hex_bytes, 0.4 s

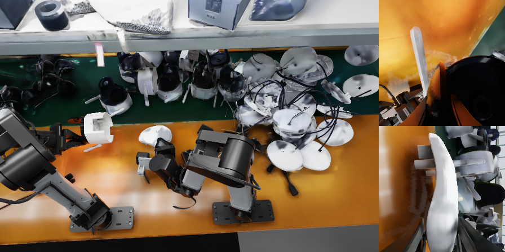R -102 780 387, -34 34 88, 3 -93 37, 30. L -369 724 366, 66 69 29, -12 -29 95, 18. Camera 829, 1 86 51, 100 -1 0

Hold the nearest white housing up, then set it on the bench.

800800800800800800FFF8048048097F68017FAFFF
